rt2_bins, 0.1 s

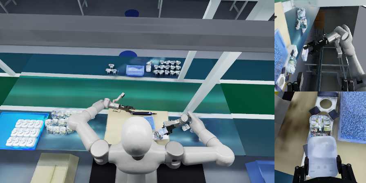R 254 -245 123, -18 59 -79, 96 29 0, 53. L 401 45 222, -18 -98 -11, -2 -11 99, 70. Camera -134 7 1383, 54 1 -84, 3 -100 1

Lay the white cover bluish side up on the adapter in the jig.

0 126 134 127 128 128 128 85 128 128 128 128 128 128 0
